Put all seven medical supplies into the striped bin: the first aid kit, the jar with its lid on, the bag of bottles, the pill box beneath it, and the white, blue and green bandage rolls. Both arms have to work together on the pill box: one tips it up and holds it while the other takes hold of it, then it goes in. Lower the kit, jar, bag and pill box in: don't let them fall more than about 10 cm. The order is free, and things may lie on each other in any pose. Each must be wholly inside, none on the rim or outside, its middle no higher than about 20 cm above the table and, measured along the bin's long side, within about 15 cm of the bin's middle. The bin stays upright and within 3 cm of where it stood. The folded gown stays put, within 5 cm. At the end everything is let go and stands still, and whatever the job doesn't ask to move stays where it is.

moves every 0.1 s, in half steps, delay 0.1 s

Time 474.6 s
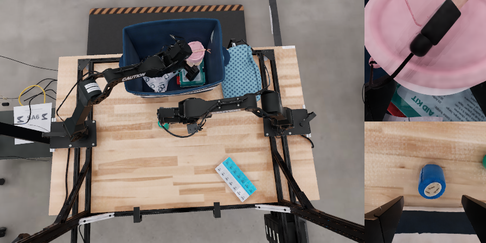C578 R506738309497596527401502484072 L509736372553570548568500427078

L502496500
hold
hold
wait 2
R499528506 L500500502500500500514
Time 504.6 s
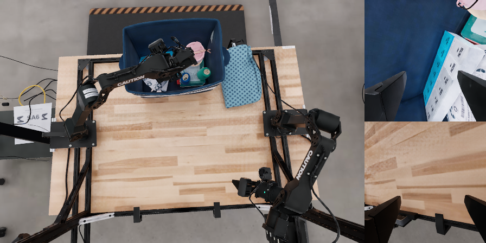C578 R555722235446582521582556492079 L481720370493569572546566441059

hold
hold
L503478485
L504452472
L495420454492490475500
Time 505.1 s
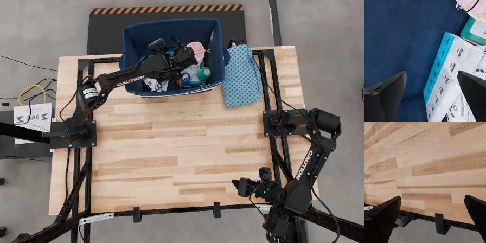C578 R555722235446582521582556492079 L481716367493569572546566441059

L485398446482480449500
L474394424472492441500
L467402403464512445500
L459416388468534454500
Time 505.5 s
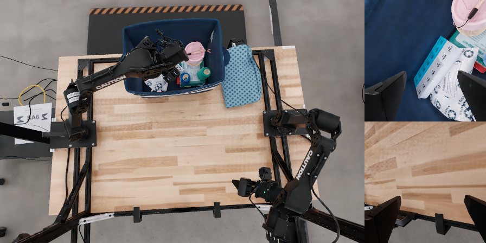C578 R555722235446582521582556492079 L477695353515580558567535435059

L458424383476546459500
L457432381487554462500
L457432379491558461500
L465448404496548468500
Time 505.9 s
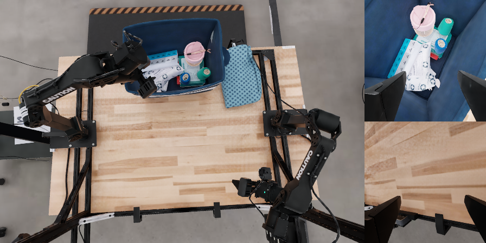C578 R555722235446582521582556492079 L468679329555576535547508412059

L473460428502538473500
L487482464501518487500
L497494486501506496500
hold
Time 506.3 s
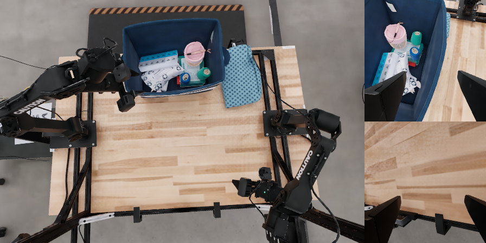C578 R555722235446582521582556492079 L464673320569569525532503405059

hold
hold
hold
hold
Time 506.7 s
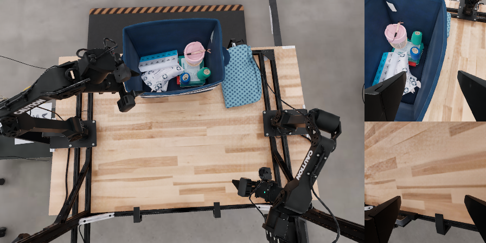C578 R555722235446582521582556492079 L464673320568569525532503405059

hold
hold
hold
hold
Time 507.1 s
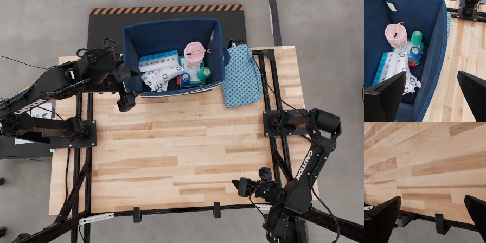C578 R555722235446582521582556492079 L464673320568569525532503405059

hold
hold
hold
hold
